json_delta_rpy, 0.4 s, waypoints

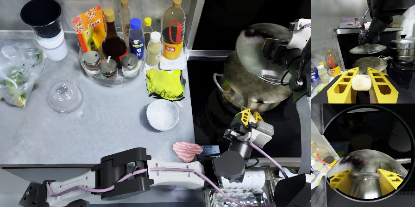R 629 -215 322, 89 26 -38, 28 -96 -1, 55. L 385 -180 268, 98 -7 19, -5 -99 -12, 18. Camera 4 10 881, 46 11 -88, 32 -95 5

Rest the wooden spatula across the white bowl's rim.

{"right": {"position": {"x": 0.0, "y": 0.0, "z": 0.4}, "grip": 0.47}, "left": {"position": {"x": -57.0, "y": 31.2, "z": 82.4}, "rotation": {"roll": -1.1, "pitch": -2.7, "yaw": -3.2}, "grip": 0.00}}
